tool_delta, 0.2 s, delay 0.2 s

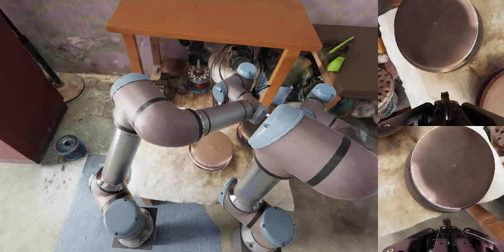R 505 838 528, -1 100 0, 40 0 92, 0. L 247 836 638, 2 100 0, -40 0 -91, 0. Camera 951, 1 82 57, 100 -2 0

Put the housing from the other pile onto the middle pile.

R492509501500500499500 L508493502500500499501
